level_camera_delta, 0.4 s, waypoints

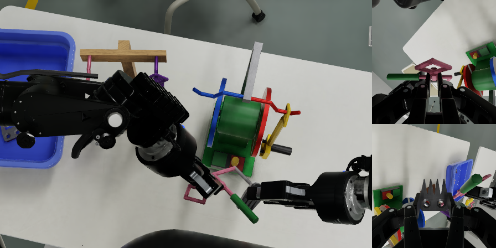R 126 730 150, -71 68 16, -69 -72 2, 46. L 43 704 163, 51 84 -19, -49 46 74, 14. Camera 1034, 0 93 36, 100 0 0

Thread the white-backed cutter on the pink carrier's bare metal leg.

R499502505500500500455 L502499498499501499486
